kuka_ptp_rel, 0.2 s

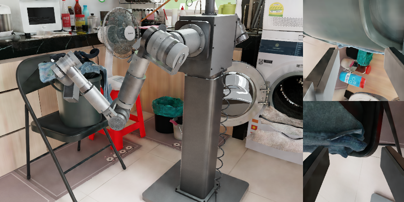R joints 147 -91 -99 -87 44 102 31, 542 -58 714, 38 64 -67, 18 -76 -62, 38. L joints -113 -85 60 -122 -61 119 -47, 474 410 661, 47 -70 -54, 29 -45 84, 33. Camera -548 1217 1064, 55 -76 -34, -81 -59 0

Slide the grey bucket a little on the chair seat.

R: PTP_REL {A1 -0.91, A2 -1.80, A3 1.25, A4 0.83, A5 -1.56, A6 -1.80, A7 -0.70}
R: GRIP(37.5)
L: PTP_REL {A1 0.05, A2 -0.83, A3 -1.37, A4 -0.14, A5 -0.47, A6 -0.60, A7 -0.12}
L: GRIP(32.9)
